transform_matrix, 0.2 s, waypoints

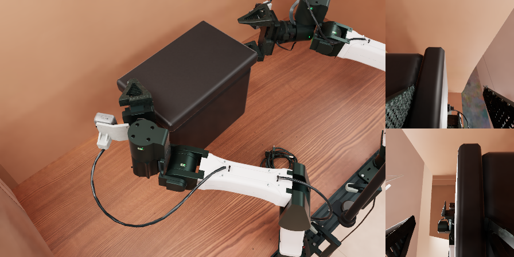R 439 84 492, 50 87 4, 2 3 -100, 91. L 450 403 480, 87 -49 2, 0 4 100, 91. Camera -32 650 1090, 44 -38 -81, -65 -76 0
right matrix: 0.866 0.021 0.500 0.439 -0.501 0.031 0.865 0.084 0.003 -0.999 0.037 0.492; gripper: 0.091
left matrix: 0.487 0.000 0.873 0.450 0.873 0.036 -0.487 0.403 -0.032 0.999 0.018 0.480; gripper: 0.091

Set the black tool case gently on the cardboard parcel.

right matrix: 0.874 -0.018 0.485 0.470 -0.485 0.039 0.874 0.081 -0.035 -0.999 0.026 0.469
left matrix: 0.597 -0.001 0.802 0.482 0.802 0.030 -0.596 0.355 -0.023 1.000 0.019 0.473
